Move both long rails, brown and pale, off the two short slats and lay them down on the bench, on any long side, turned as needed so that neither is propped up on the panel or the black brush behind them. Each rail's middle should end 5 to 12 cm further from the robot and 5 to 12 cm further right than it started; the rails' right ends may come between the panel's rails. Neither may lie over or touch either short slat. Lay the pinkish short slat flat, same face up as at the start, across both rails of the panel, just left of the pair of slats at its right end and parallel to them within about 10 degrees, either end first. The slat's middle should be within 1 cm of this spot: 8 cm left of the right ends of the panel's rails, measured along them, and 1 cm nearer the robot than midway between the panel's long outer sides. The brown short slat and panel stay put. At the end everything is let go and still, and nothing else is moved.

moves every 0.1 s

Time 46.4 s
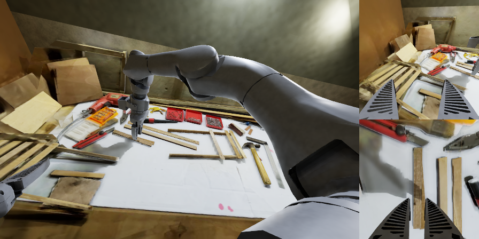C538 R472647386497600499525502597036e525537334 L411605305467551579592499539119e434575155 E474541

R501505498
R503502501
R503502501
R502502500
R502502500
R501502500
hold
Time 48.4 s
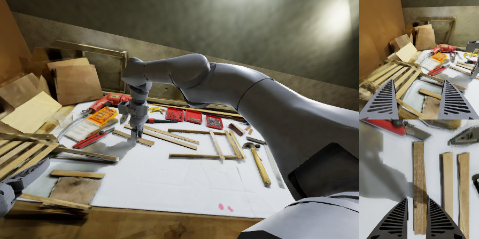C538 R473652385499600499527501596046e523542332 L411605305467551579592499539119e434575155 E474541

R500499502501500500490
R500499502501500500490
R499499498499500500490
R499500499500500500490
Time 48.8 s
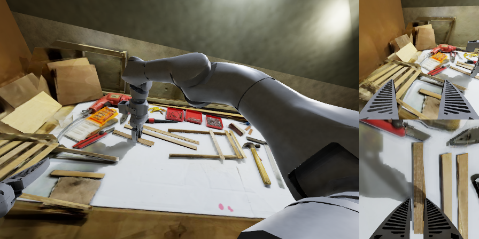C538 R473652386499600500527501596029e523541333 L411605305467551579592499539119e434575155 E474541

R500501502501500500490
R500501498499500500490
R500500499499500500490
R501501502501500500490
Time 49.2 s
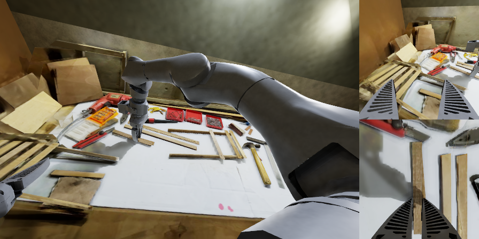C538 R473652386499600500526501596020e523541332 L411605305467551579592499539119e434575155 E474541

R501502500500500500490
R500500498499500500495
R500500501500500500495
R501496501501500500495
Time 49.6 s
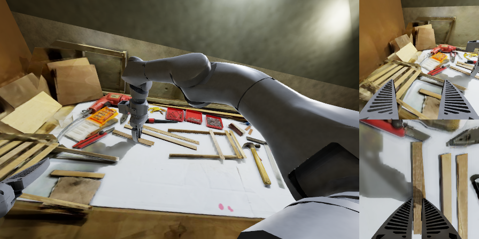C538 R473652386499600500526501596020e524541333 L411605305467551579592499539119e434575155 E474541

R501490501500500500505
R501475499
R503466501
R506463501
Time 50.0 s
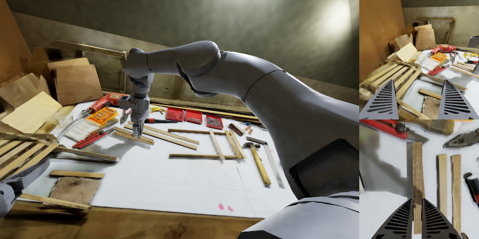C538 R474644386499600499526501597020e526534335 L411605305467551579592499539119e434575155 E474541

R508464501
R505477501
R501489501
R499497499
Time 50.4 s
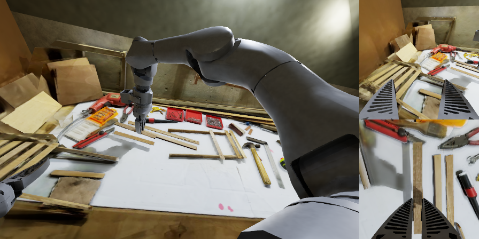C538 R476637386499600500526501597020e530528337 L411605305467551579592499539119e434575155 E474541

R498498499
R498498499
R498498499
R499499499
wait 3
R506499505501502500500e504498502
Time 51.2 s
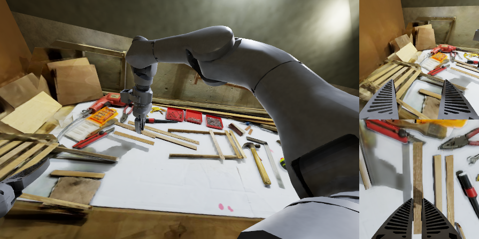C538 R476636386498600500527501596020e531527337 L411605305467551579592499539119e434575155 E474541

R525496520502506500500e515494505
R553491538504513499500e529490508
R581487552506519499500e544487510
R605485555506525499500e556484508
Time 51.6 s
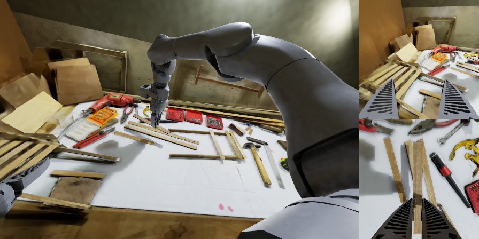C538 R499633401500600505546495589020e544523340 L411605305467551579592499539119e434575155 E474541

R624486549505530499500e565484504
R634487537504532500500e570486497
R638493518503533501500e575489489
R635500498501534502500e575493482
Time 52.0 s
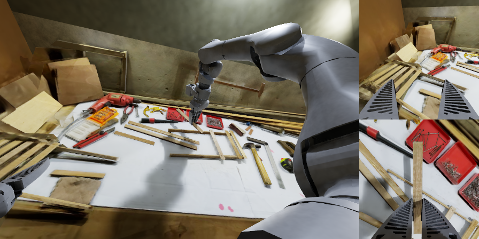C538 R552630412504600509580492560021e571518338 L411605305467551579592499539119e434575155 E474541

R621508479499533503500e569498475
R604515465498531504500e563503471
R584520456497527505500e554506469
R562521456496522505500e542508472
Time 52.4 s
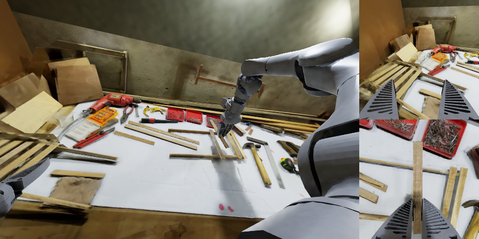C538 R592636398502600504597497523021e594519328 L411605305467551579592499539119e434575155 E474541

R541518465497517504500e529509478
R522512477498510503500e517506486
R509506489499504501500e508503494
R502502497
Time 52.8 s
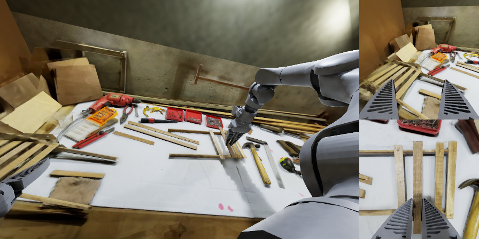C538 R600640391499600502599501511021e601521323 L411605305467551579592499539119e434575155 E474541

hold
hold
hold
R505501501
R510502502
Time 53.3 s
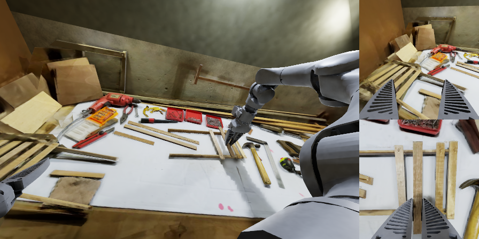C538 R600640391498600502599502511021e601521323 L411605305467551579592499539119e434575155 E474541

R516504502
R517505501
R516509501
R515513501
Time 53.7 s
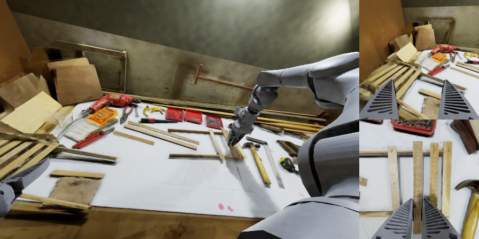C538 R604642392498600502599502511021e600523323 L411605305467551579592499539119e434575155 E474541

R511514500e497514503
R507514499e498513502
R507513494
R506509496
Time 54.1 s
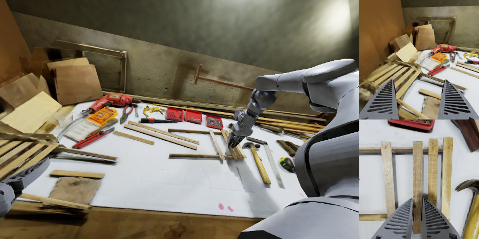C538 R606646392498600501599501511021e600526324 L411605305467551579592499539119e434575155 E474541

R503504500
R503503500
R502502501
R502502501
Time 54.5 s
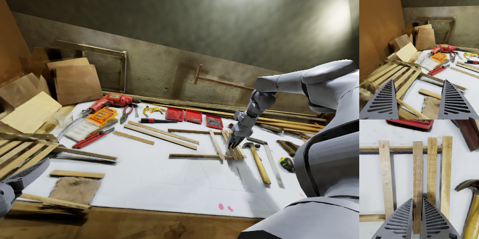C538 R606646392499600501599501511021e600527324 L411605305467551579592499539119e434575155 E474541

R501502500500500500514
R501502500500500500506
hold
hold
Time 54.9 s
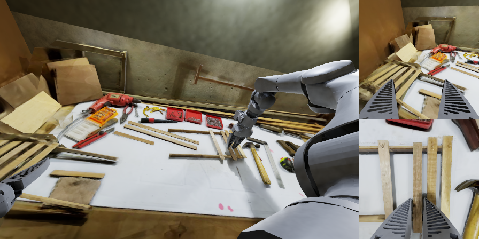C538 R607647392499600501599501511026e600527324 L411605305467551579592499539119e434575155 E474541

hold
hold
hold
R501495500
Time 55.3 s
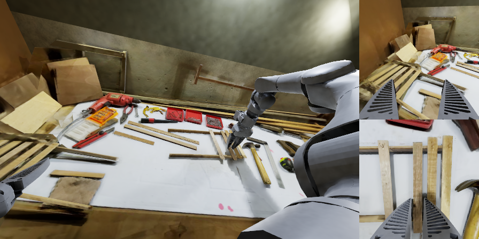C538 R607647392499600502599501511026e600527324 L411605305467551579592499539119e434575155 E474541

R501490500
R500482500
R501476499
R501475499
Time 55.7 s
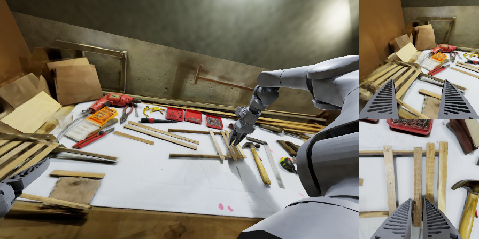C538 R607640392499600502599501511026e600524323 L411605305467551579592499539119e434575155 E474541

R500475499
R500485498
R501494499
R502500498
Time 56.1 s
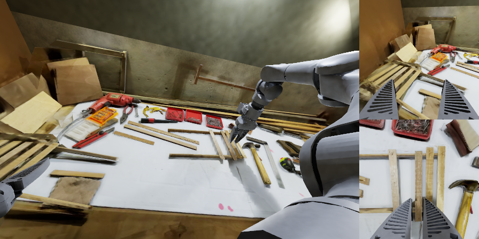C538 R606635393498600502599502511026e601521323 L411605305467551579592499539119e434575155 E474541

R502500497
R503500497
R502500497
hold
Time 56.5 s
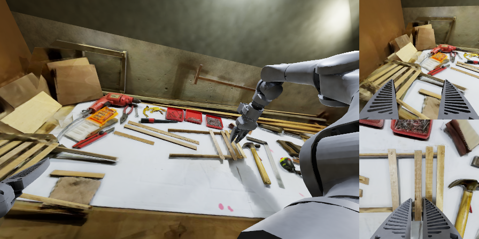C538 R606635392499600502599501511026e601521323 L411605305467551579592499539119e434575155 E474541

hold
R499493498499498500509
R497486497499497500509
R493475497498495500521
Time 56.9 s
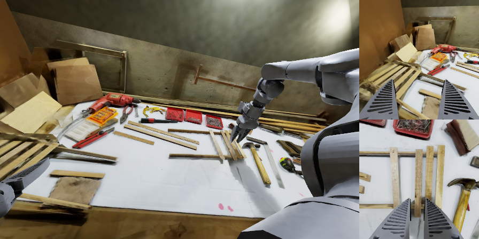C538 R606631391499600500599501514037e601519322 L411605305467551579592499539119e434575155 E474541

R491469495498493500517
R490470497499494500520
R491474498499495501512
R495485500500497500507
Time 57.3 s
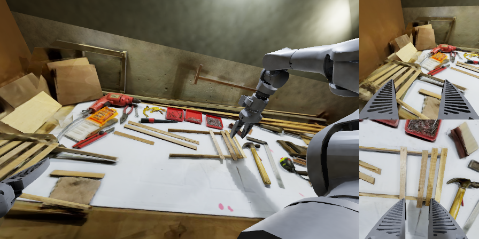C538 R604621389499600498598501522059e601514322 L411605305467551579592499539119e434575155 E474541

R497494501
R496499500
R496499501
R496499501
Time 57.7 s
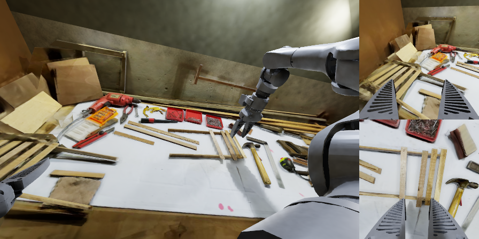C538 R604621389500600498598500522060e601513321 L411605305467551579592499539119e434575155 E474541

R497499501
R498500501
hold
hold
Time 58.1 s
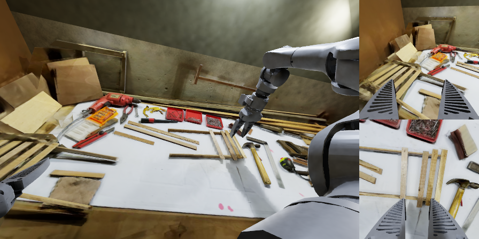C538 R603620389500600498598501522060e601513322 L411605305467551579592499539119e434575155 E474541

hold
hold
hold
hold
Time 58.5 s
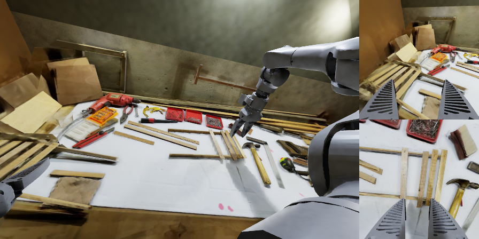C538 R603620389500600498598501522060e601513322 L411605305467551579592499539119e434575155 E474541

hold
hold
hold
hold
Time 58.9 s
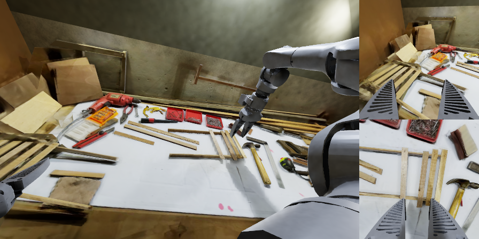C538 R603620389500600498598501522060e601513322 L411605305467551579592499539119e434575155 E474541

hold
hold
hold
hold
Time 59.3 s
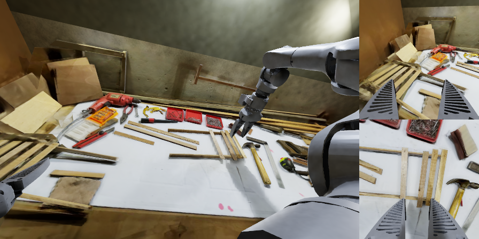C538 R603620389500600498598501522060e601513322 L411605305467551579592499539119e434575155 E474541

done
